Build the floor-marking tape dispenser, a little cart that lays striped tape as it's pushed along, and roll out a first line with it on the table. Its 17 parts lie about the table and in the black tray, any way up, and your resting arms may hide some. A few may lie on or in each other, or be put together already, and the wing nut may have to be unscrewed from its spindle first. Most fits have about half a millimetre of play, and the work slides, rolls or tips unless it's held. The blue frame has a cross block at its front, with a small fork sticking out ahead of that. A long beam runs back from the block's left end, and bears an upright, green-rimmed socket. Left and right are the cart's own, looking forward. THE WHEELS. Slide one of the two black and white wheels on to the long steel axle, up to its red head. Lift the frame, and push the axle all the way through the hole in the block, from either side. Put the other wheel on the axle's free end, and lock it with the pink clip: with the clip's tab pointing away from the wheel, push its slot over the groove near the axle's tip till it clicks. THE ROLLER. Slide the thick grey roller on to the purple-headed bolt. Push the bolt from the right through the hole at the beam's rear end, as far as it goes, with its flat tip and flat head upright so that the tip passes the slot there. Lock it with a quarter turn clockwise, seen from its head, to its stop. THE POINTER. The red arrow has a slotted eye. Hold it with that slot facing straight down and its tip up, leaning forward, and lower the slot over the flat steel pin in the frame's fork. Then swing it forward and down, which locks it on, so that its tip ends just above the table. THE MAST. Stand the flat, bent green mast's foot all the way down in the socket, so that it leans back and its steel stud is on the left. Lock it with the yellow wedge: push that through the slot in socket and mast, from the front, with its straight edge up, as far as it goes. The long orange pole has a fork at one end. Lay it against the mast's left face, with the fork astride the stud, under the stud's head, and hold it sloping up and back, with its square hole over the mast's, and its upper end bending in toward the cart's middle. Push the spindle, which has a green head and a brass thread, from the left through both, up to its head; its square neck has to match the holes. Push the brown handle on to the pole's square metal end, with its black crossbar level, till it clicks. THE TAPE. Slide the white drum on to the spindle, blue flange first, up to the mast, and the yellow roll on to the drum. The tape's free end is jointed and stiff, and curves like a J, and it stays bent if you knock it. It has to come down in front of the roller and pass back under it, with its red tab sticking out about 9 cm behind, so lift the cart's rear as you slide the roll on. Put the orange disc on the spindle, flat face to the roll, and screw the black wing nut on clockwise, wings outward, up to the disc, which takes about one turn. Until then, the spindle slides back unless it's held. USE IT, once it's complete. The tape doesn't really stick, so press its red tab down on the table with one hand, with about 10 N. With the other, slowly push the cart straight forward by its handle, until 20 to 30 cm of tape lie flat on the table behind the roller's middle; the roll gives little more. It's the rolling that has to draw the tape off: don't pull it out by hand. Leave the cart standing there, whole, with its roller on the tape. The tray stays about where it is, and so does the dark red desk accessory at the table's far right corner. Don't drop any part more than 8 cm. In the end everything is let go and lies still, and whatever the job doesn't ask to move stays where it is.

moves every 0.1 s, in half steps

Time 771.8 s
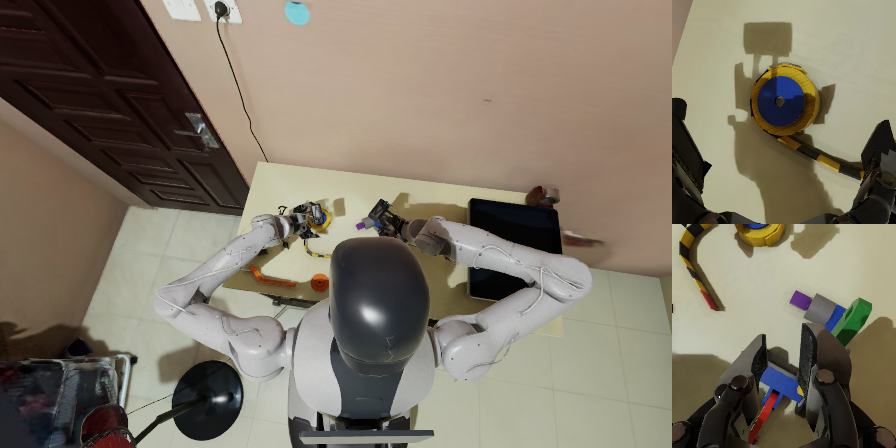C570 R531759344442572539559504580024e633687284 L479779355558568544528535410118e390722269

R439528459498488500500 L493478493519532502500
R439526461498488500500 L493478493519532504500
R439526461498486500500 L493476493519530504500
R439526461500488500500 L493474493519532502500
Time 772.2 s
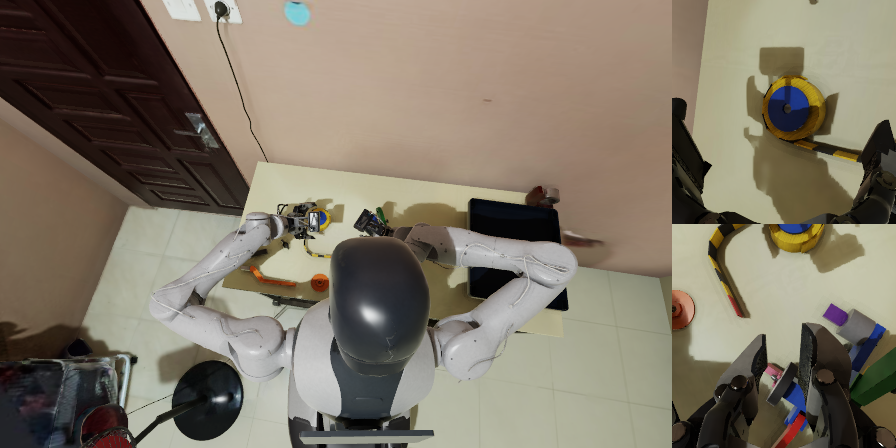C570 R518764336439571534552504585024e625686293 L479774352568563537501549413118e389719267

R439528461500488500500 L493476495519532502500
R437528457498486500500 L491476498519530504500
R439528461498488498500 L493476495519532504500
R440526463498488500500 L493474495519532502500
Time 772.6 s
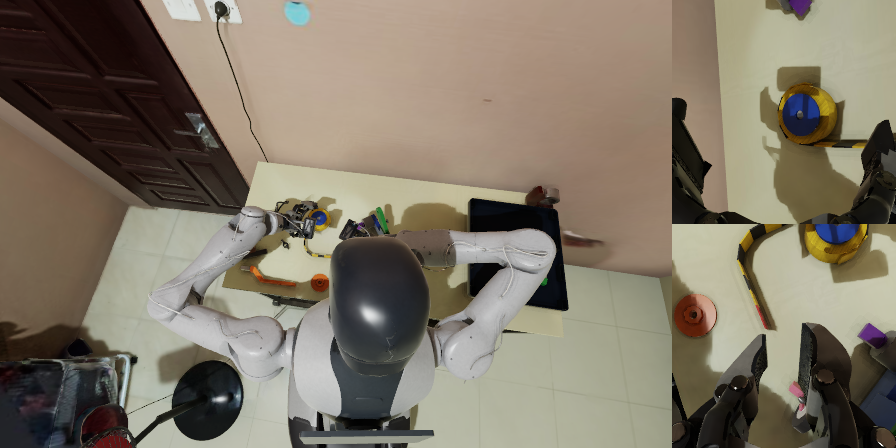C570 R506769329436571529545504589024e616688301 L479769350575560527480560423118e389718267

R439526461498488500500e455526539 L495476493519532502500
R440526463498488500500e452528538 L497476493519532504500
R439526461498488500500 L497476493519532502500
R440526463500488500500 L499474494521532502500
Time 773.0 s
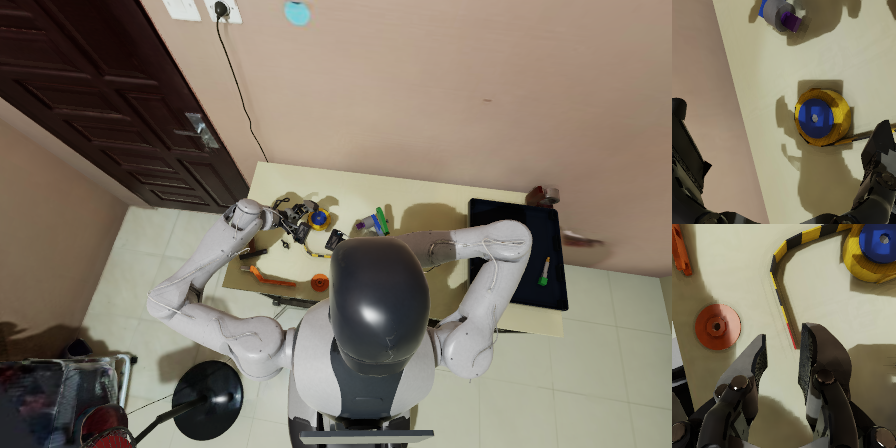C570 R495774322434571524538505592024e607692308 L478764348579559517461569439118e389716269

R439526461500488500500 L497478494519532502500
R438524461498488500500 L498476492519534502500
R438524461498488500500 L499476494519534502500
R438522461498488502500 L499474494521532502500
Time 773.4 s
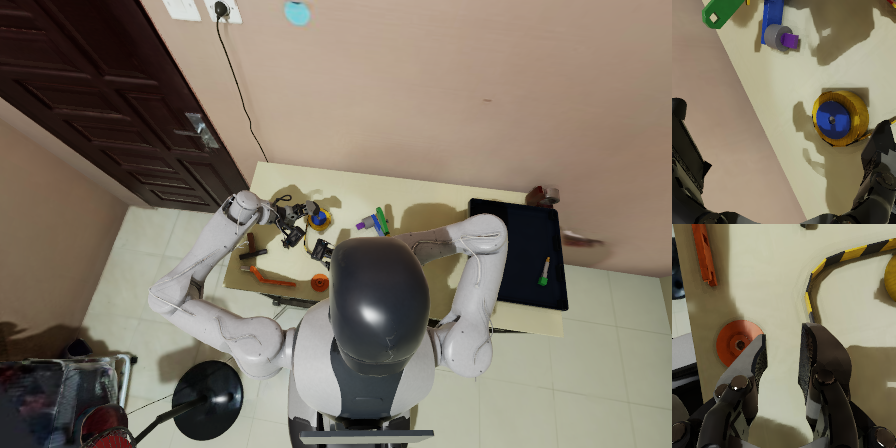C570 R483778315432571518531505595024e595696314 L478760345581559505447575461118e390714273

R439522461500488502500 L499476494521532502500
R439522461500488500500 L498476492519534504500
R438520461498488500500 L498476492519534504500
R438518461498488500506 L498474492519532502500
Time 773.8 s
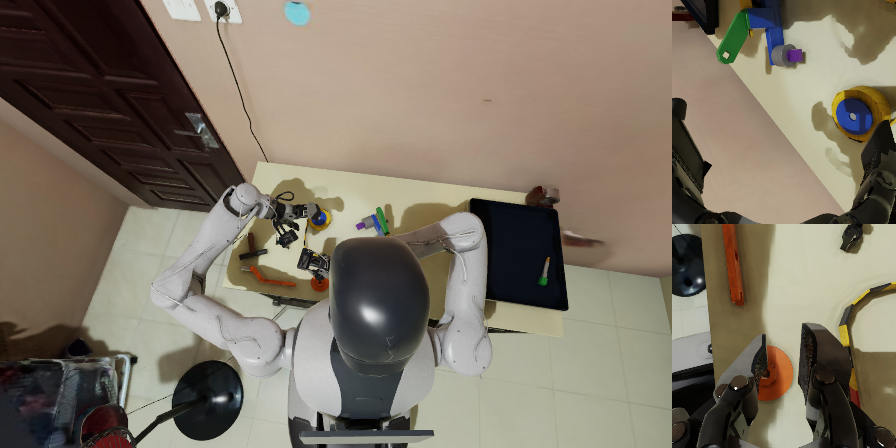C570 R471782309431571513523506597025e583700317 L477755343579561493439578486118e392712277

R438520461498488500506 L498476492519532502500
R439518461500488500506e443532503 L499476494519532502500
R446516464500488500500e451530501 L499478494517530503500
R462510473498492500500 L499484496513520502500
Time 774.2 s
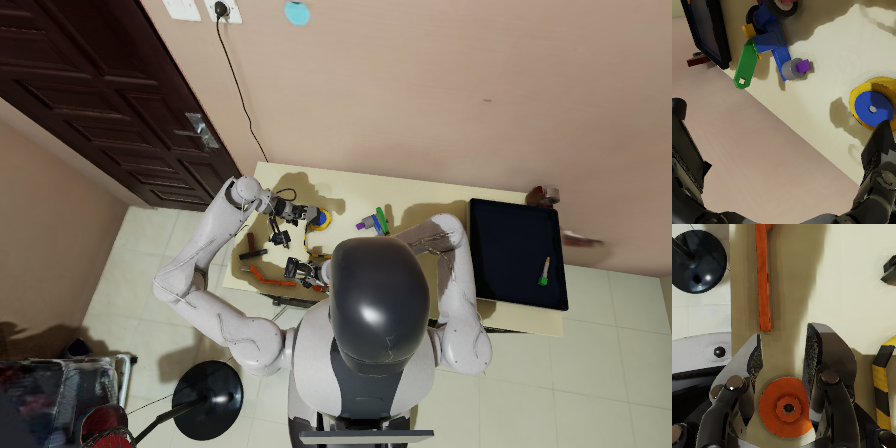C570 R460785302430571507516506599031e573705317 L477751341575564484437577509118e394711280

R470510479498494500500 L502488498510516500500
R472508481500494500500 L499490496508514500500
R474508481 L500490498508514500500
R479506484500496500500 L500490498506512501500e503480507
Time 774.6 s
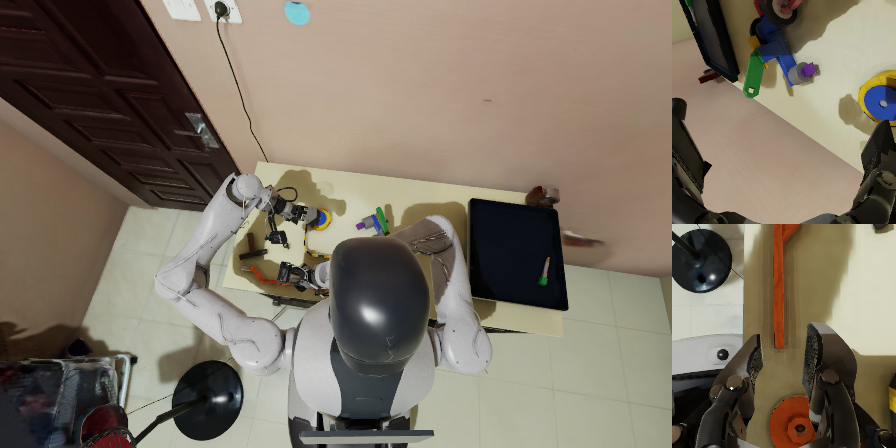C570 R455787299429571505513506599031e567707317 L477749340573565479438576520118e395710282

R484506489 L500492500504508501500e502476508
R486504492498498500500 L498494500504506501500
R491502494
R497502496 L502494498504508501500
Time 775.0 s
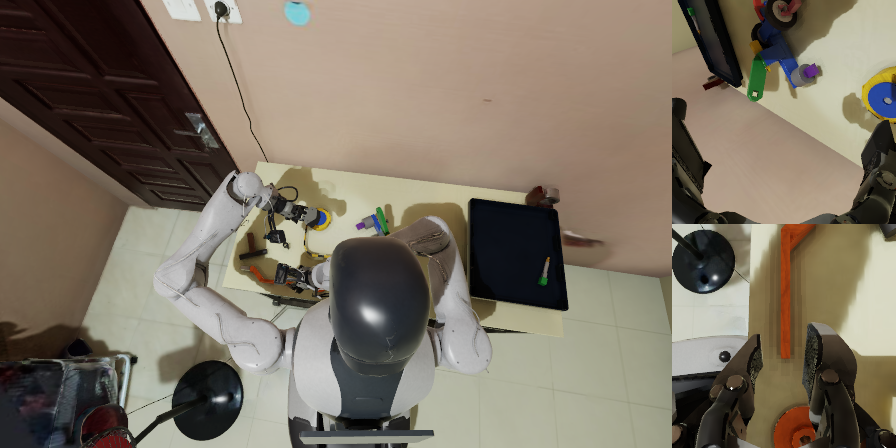C570 R452787298429570504511506599031e565708317 L476749340572566478438575525118e395707283

L499490496509514502500
L501488496510514500500e503478507
L500488498508514500500e503474507
L498492498507512503500
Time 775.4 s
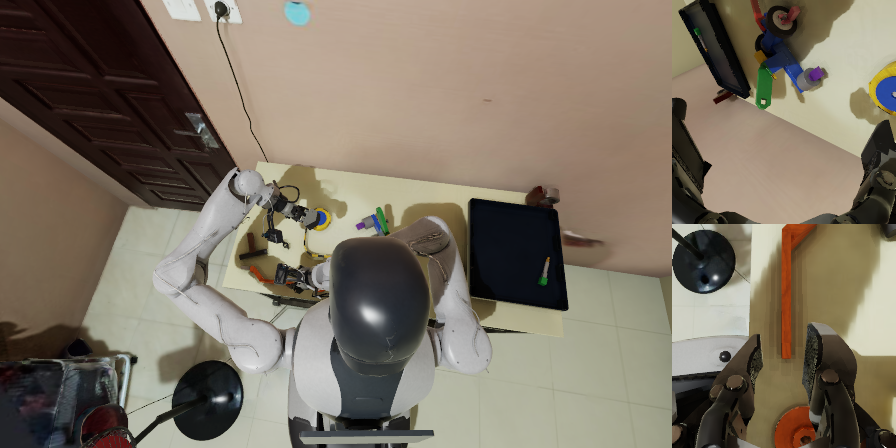C570 R452787297429570504511506599031e565708317 L476747339569568475441573534118e396704284

L500494500504506501500
hold
hold
hold
R490524500
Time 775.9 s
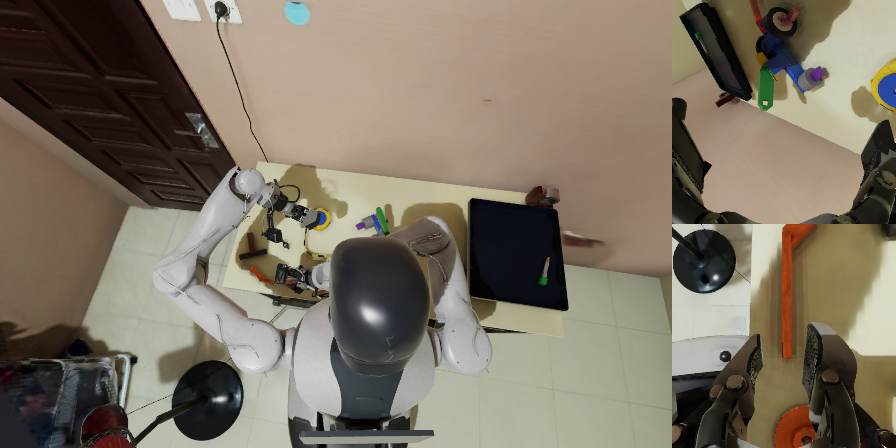C570 R452788297429571503511507599031e565708316 L476746339568569474441572537118e397703285

R484542499
R485540497
R485532497500498500500
R486526501
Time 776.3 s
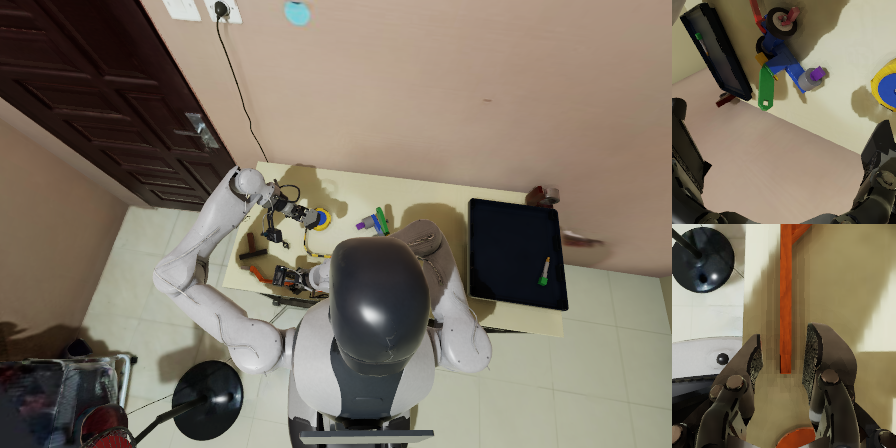C570 R449795297429571503511507599031e561713316 L476746339568569474441572537118e397703285

R488524500
R492516500
R493514497
R494512499
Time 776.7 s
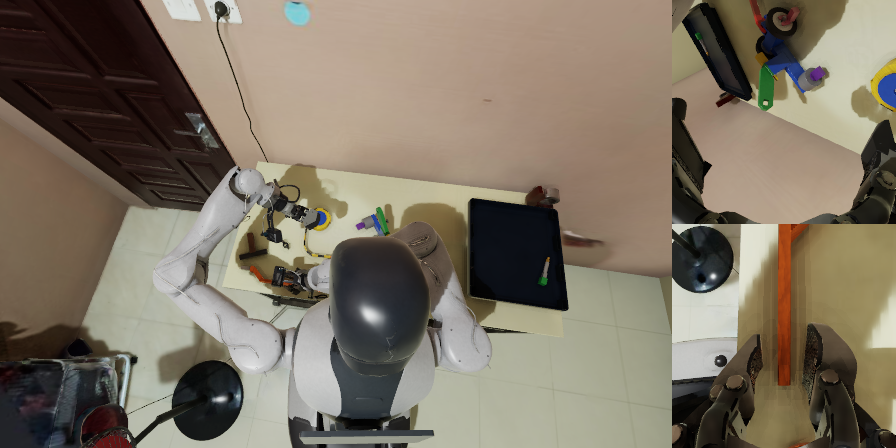C570 R448799297429571503511507599031e559715315 L476746339568569474441572537118e396703285

R494512499e499522496
R494510499e502522498
R494510499
R494510503
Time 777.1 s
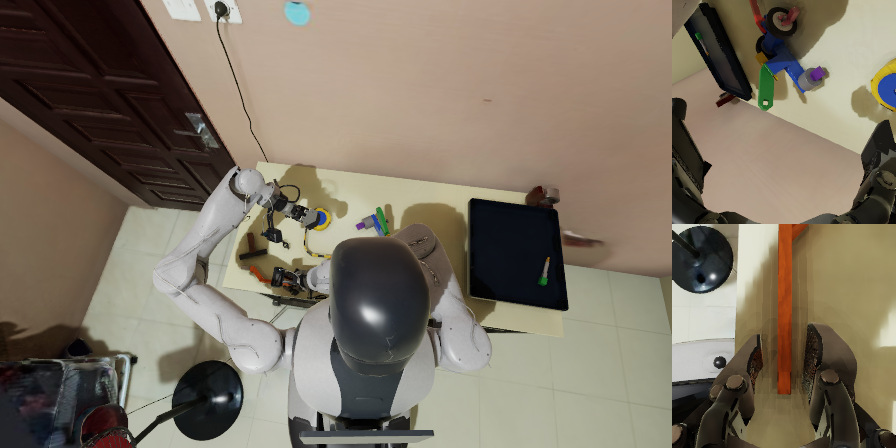C570 R447801297429571503511507599031e559718314 L476746339568569474441572537118e396703285

R496508501
R498506498502500500469
R498502498502500502469
R498500498500500502482
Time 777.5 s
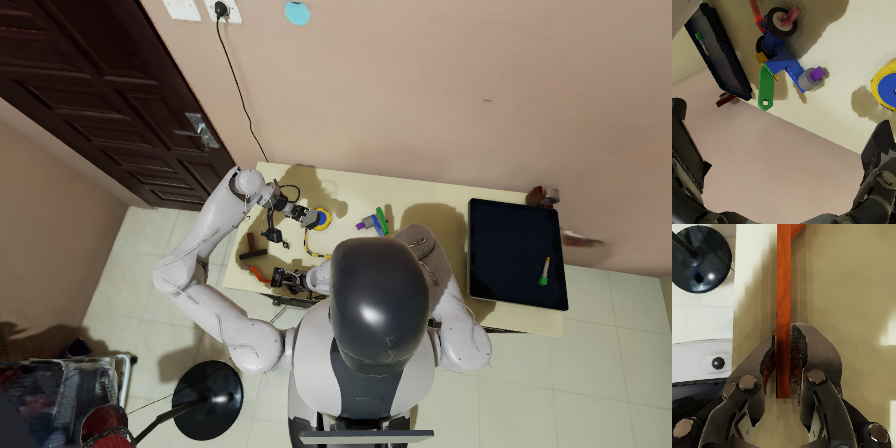C570 R447802297429571504511506599010e558719314 L476746339568569474441572537118e396703285

R498498500500500500491
R498498500500500500491
R498500500500500500491
R498500500
R500498500
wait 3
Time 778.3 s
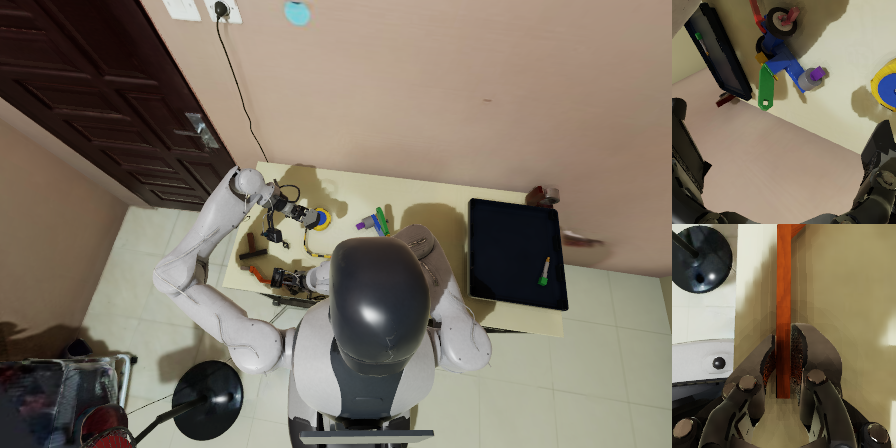C570 R447802297429571503511506599010e558719314 L476746339568569474441572537118e396703285

hold
R498476502
R499454504
R497440505
R499440506
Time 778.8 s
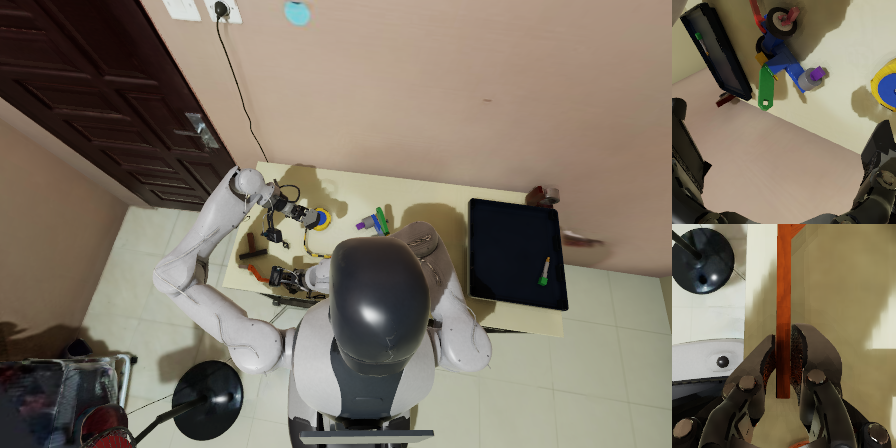C570 R447794297430571503511507599010e560715315 L476746339568569474441572537118e396703285

R499462504
R499486504
hold
hold
R510472510507490503491
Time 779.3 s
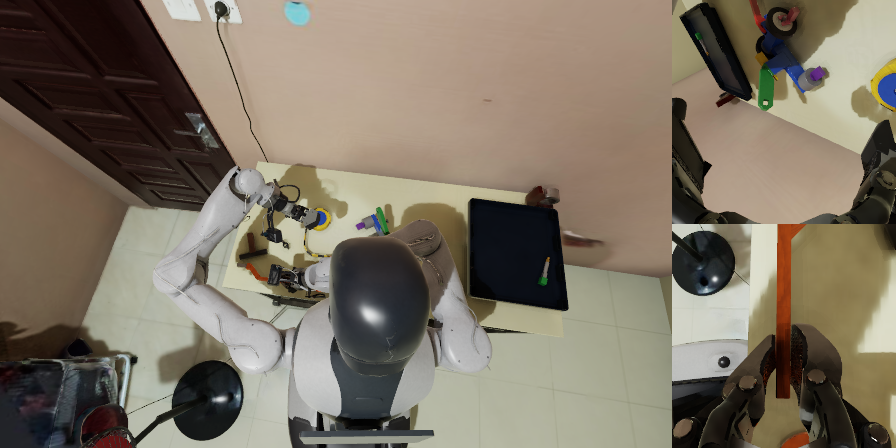C570 R447790297429570502509506599010e561711316 L476746339568569474441572537118e396703285

R522446520513482506491
R526436532516482507491
R529438533516480507491
R533438534518476507491 Le500480500
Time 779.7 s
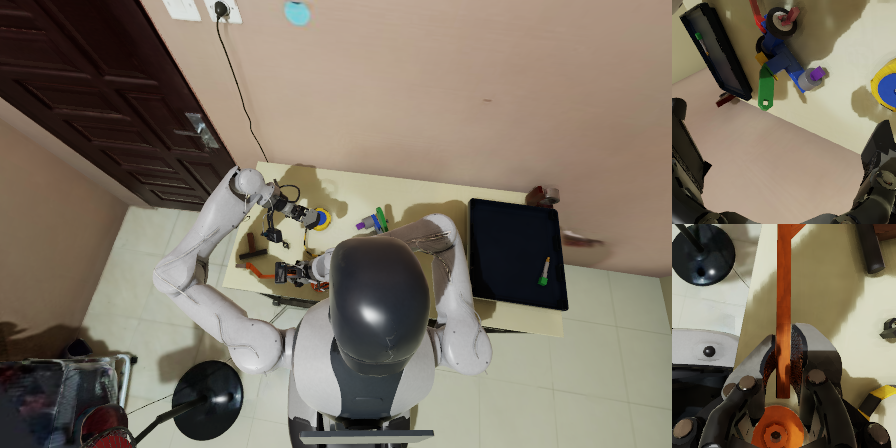C570 R452779301426567498494496600010e569702317 L477746339568569474441572537118e396703285

R524454530515484505491 Le500476500
R526464532516482507491
R532468528518474509491
R541474543522474508491
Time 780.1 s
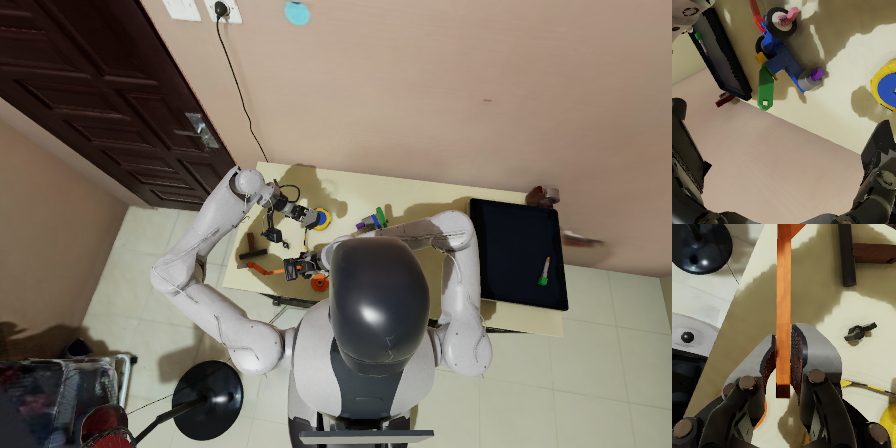C570 R457772305424564494480486597010e576696317 L476746339568569474441572537118e396700285

R541480543522474508491
R542490541522474508491 Le500482500
R541494543522474508491 Le500478500
R540496541520474508491
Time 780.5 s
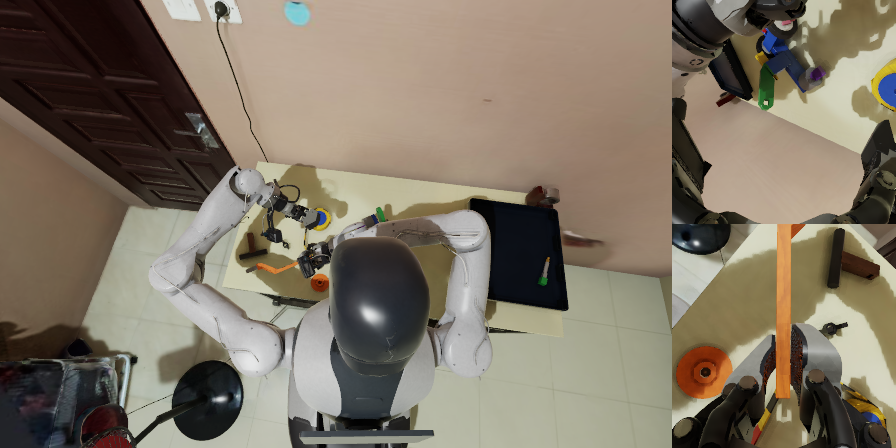C570 R466769313422561486459467585010e584692315 L476746339568569474441572537118e397698285

R541496543520474508491e534504496
R541498543520472508491e532506496
R540498541520474510491
R540500539520474508491
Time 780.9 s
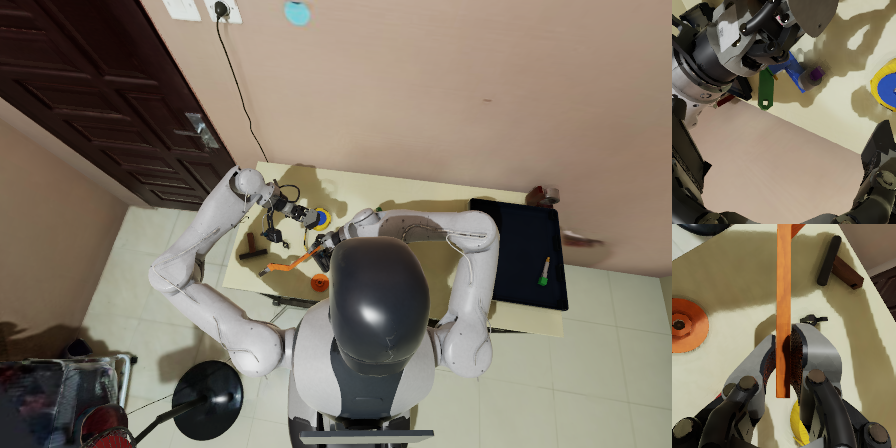C570 R474769320422558478445452568010e590692314 L476746339568569474441572537118e397697285

R542500537518474507491 Le502482500
R540494539520474508491 Le502478500
R540492541520472508491
R540486541520472508491 L502516477500500500476
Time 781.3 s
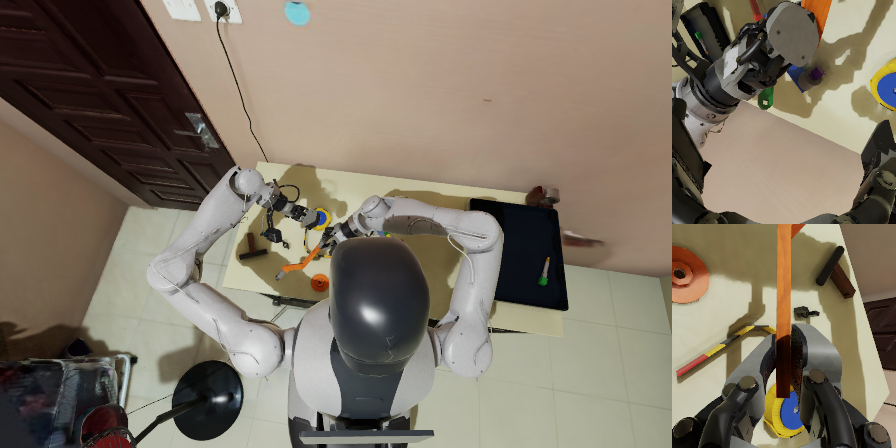C570 R482768326424557469436440548010e592692314 L477747338568569475441572537114e396695284

R539482541522474508491 L503532453500500500476
R536478538520476508491 L497540443498500500461
R531480533516480507491 L499534451498500500474
R526484528513484504491 L499528462498500500484
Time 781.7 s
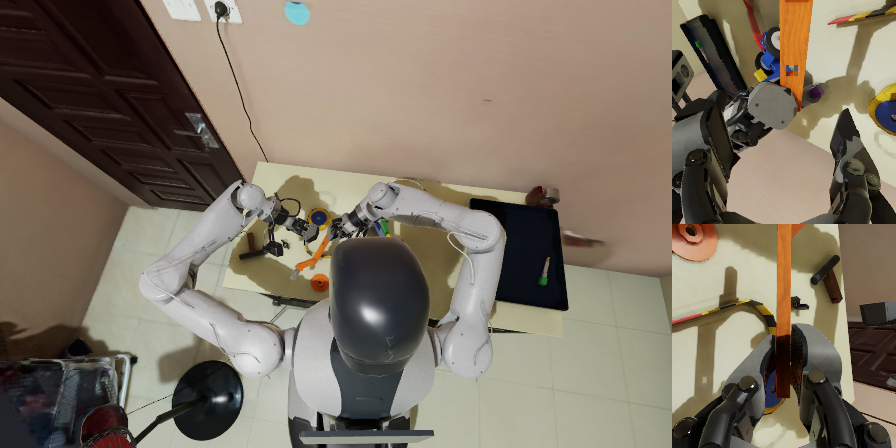C570 R489764332426557464433432530010e592691314 L477752330568568475442572537073e393697279

R513490516509492502491 L500516478
R503496506 L499514484500500500475
L499514482500500500476
L498516480500500500485
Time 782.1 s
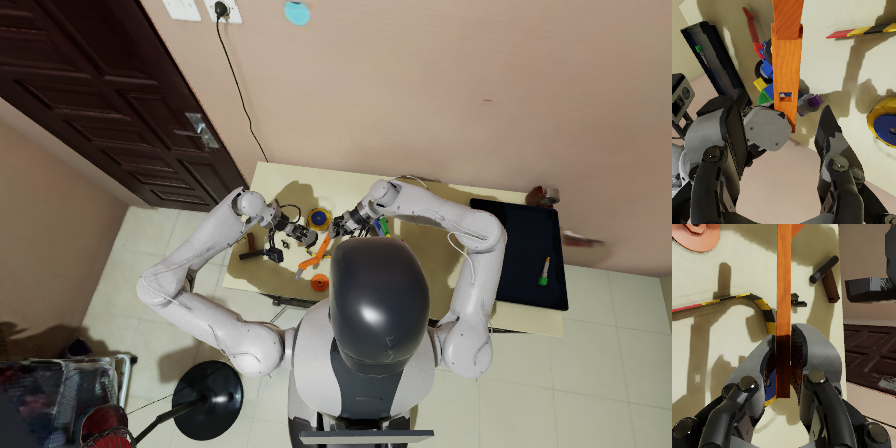C570 R490763333427557463433430525010e592690313 L477756325568568474442572537048e391697276

L499512484e497492493
L500510488e497490494
L498506490
L498506490
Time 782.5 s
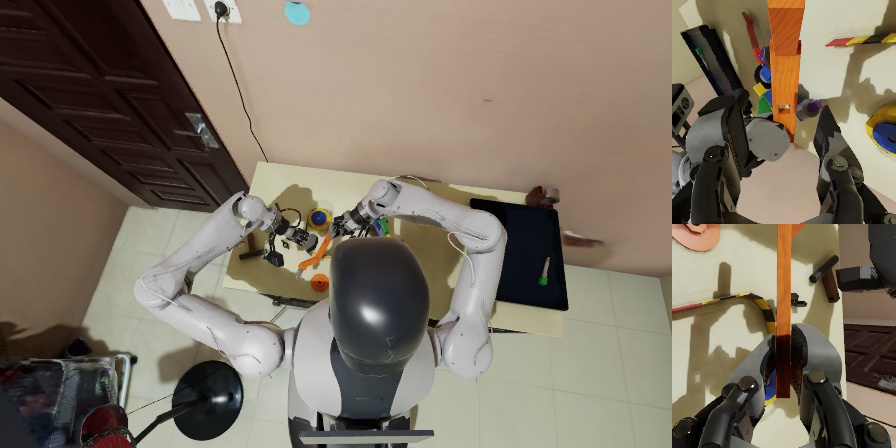C570 R490763333427557463433430525010e592690313 L477757323569568474442572537047e390697275

L498508490
L498508492
L499506494
L499504496
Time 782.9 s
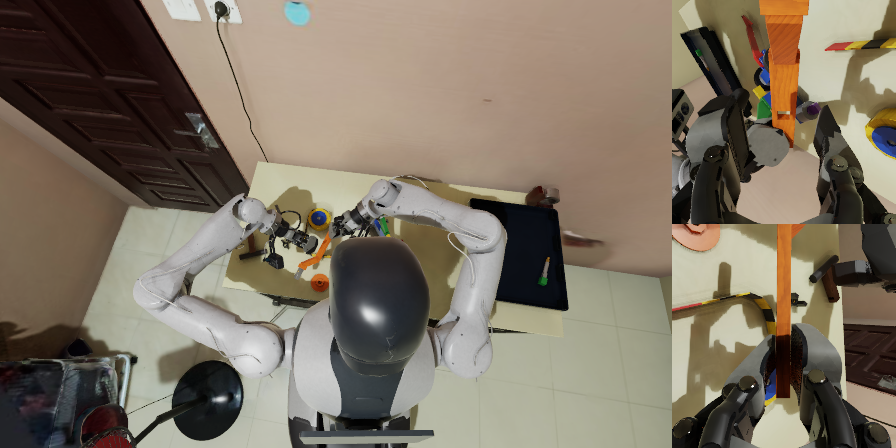C570 R490763333427557463433430525010e592690313 L477758322569568475442572537047e390697274

hold
hold
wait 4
L513514493498500500500
L524526487
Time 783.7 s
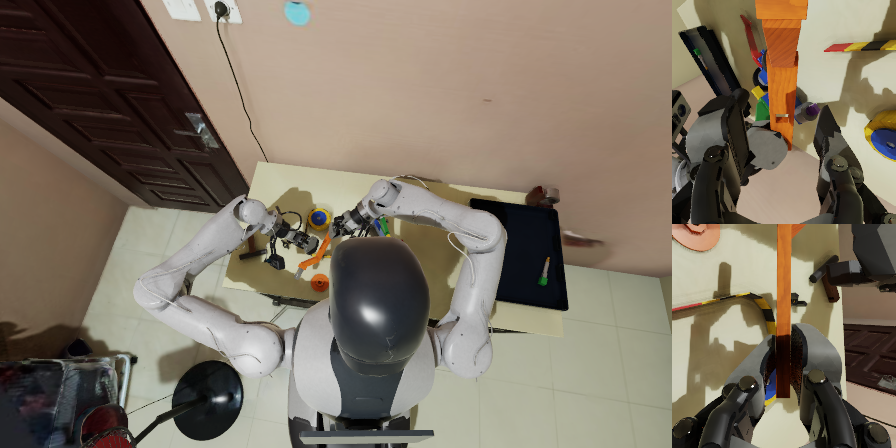C570 R490763333427557463433430525010e592690313 L478760321569568475441572537047e390697274

L525526483496502501500
L522520486
L519518490
L517516491
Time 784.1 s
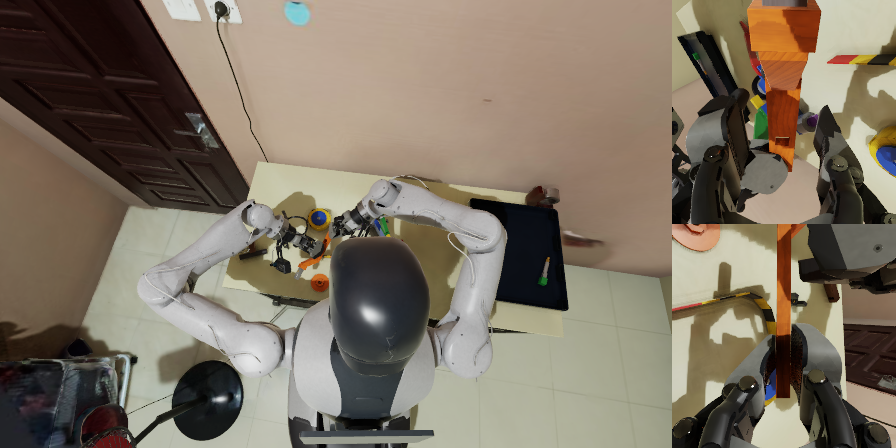C570 R490763333427557463433430525010e592690313 L482764319568568474441573536047e391698276

L511510494
L509508494
L511510496
L513510495
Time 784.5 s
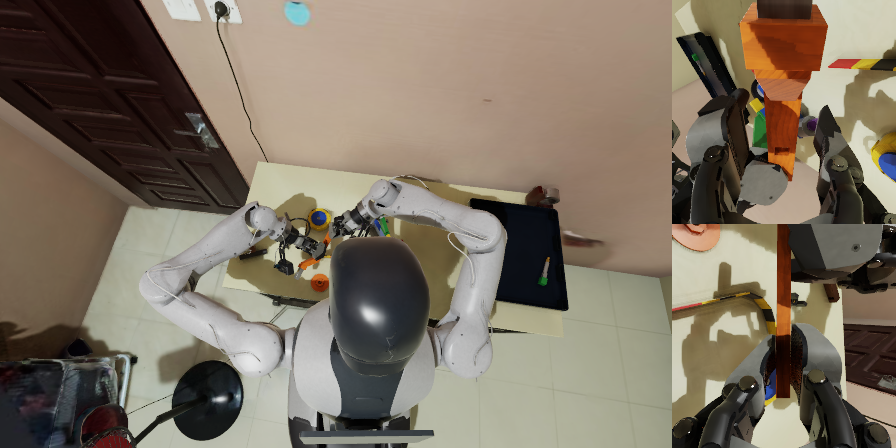C570 R490763333427557463433430525010e592690313 L484766318568568474441573536047e391699277

L511510494
L511510494
L507506497500502500460
L504502497500502500460
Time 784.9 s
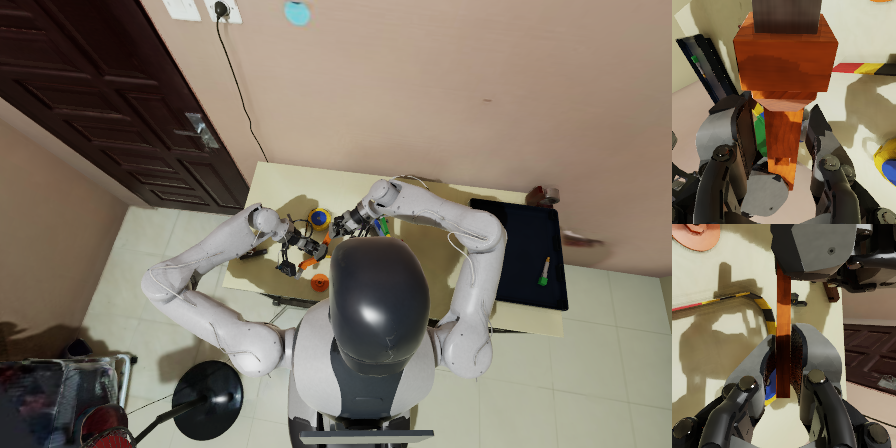C570 R490763333427557463433430525010e592690313 L486768317568568473442573536030e392699278

L502500500500500500467
L500500500500500500474
L500500500500500500474
L500500500500500500474
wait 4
R500500500500500500514
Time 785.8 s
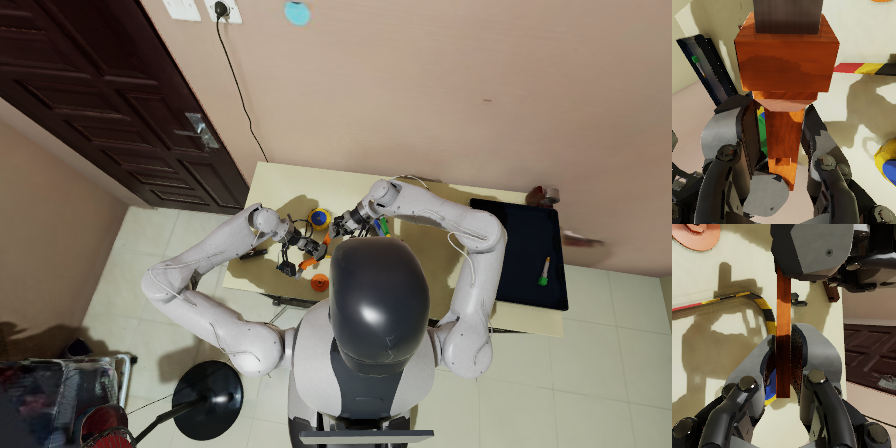C570 R490763333427557463433430525011e592690313 L486768317568568473442573536027e392699278

R500498502500500500514
R500498502500500500512
hold
R522482510
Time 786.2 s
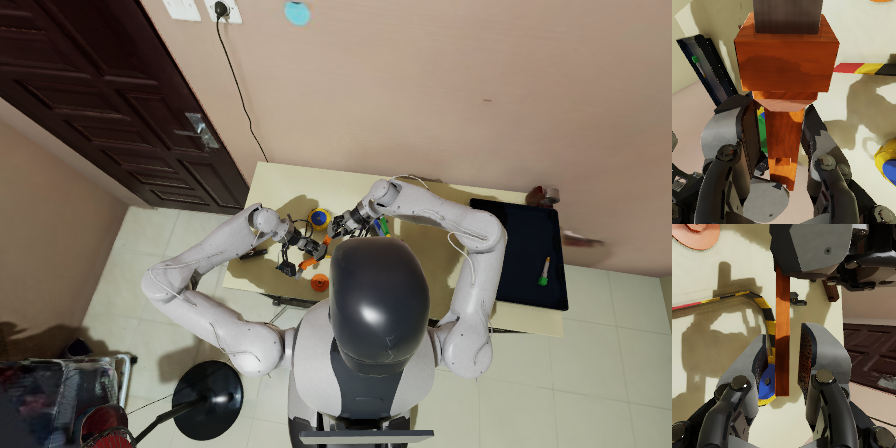C570 R491763334427557463433430525023e593690313 L486768317568568473442573536027e392699278

R545464522
R535472524
R540478517497506507500
R552476508490508512500
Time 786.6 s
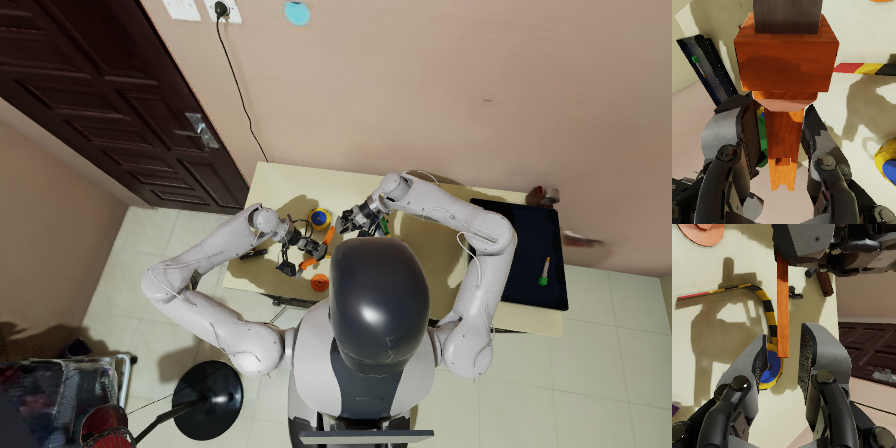C570 R499757337425554463435429527023e599688311 L486768317568568473442573536027e392699278

R564478504486514521500 L515486524496494491490
R560484495483518530500 L527472546493486483490
R561494488479520530500 L532466559492482479490
R563496488477520531500 L532466559492482479490
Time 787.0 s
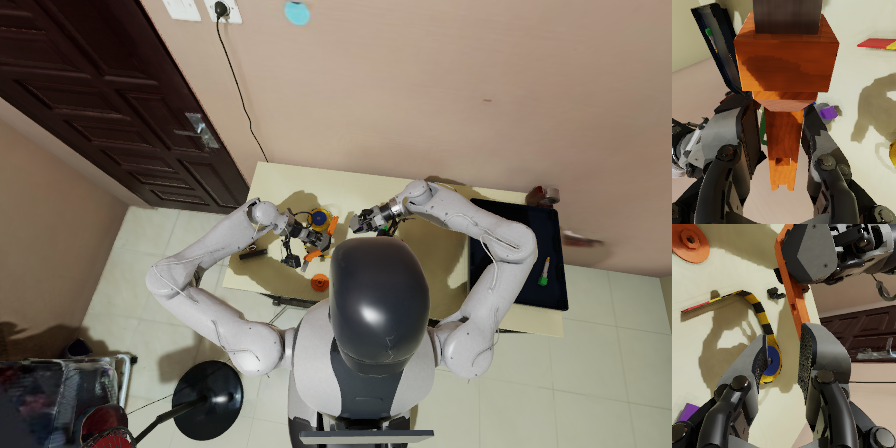C570 R510753336412534468455421542023e613693305 L491762326578558477448581527027e394700281

R561496488479520530500 L530466559492480479490
R561498490479520528500 L532464559492480477490
R562498492477522529500 L531464557492482477490
R562498494477522527500 L531466557492482479490
